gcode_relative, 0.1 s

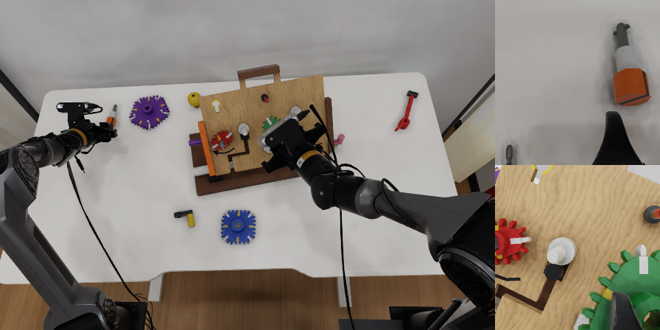R 388 -32 219, 77 40 -49, 55 -81 20, 27. L 506 468 59, 69 0 -72, 0 -100 0, 45. Camera 14 -10 873, 41 6 -91, 2 -100 -6

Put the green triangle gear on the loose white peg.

T1 G91 G1 X-2.9 Y10.4 Z-2.5 A-1.2 B-1.8 C0.6 S0.0
T2 G91 G1 X0.0 Y0.0 Z0.0 A0.0 B0.0 C0.0 S44.5
